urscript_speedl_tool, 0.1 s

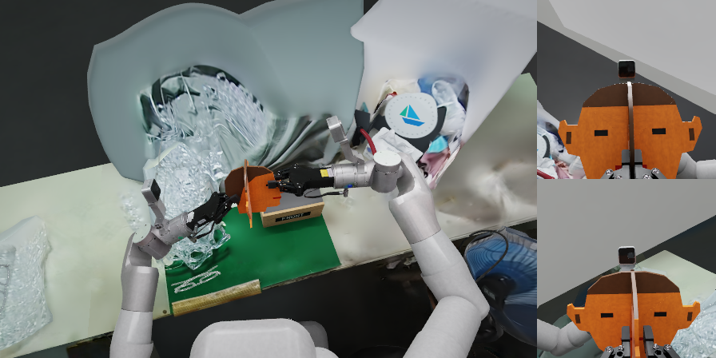R 6 772 373, -100 2 -7, -5 44 90, 13. L -84 809 349, 84 -47 28, 6 -43 -90, 4. Camera 1133, -1 90 44, 100 1 0

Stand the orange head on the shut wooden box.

speedl(in_tool([0.000, 0.000, 0.000, 0.00, 0.00, 0.00]), a=5) # right
rq_move(255) # right
speedl(in_tool([0.000, 0.000, 0.000, 0.00, 0.00, 0.00]), a=5) # left
rq_move(255) # left
